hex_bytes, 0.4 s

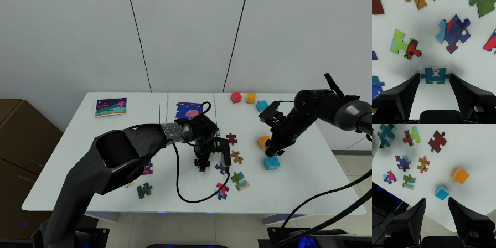R 295 490 259, 0 100 -2, 74 1 67, 52. L 58 603 277, 0 100 0, -7 0 -100, 69. Camera 617, -1 80 60, 100 1 0

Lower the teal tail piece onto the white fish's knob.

8008008008008008007C98067F67967F28292FE35C
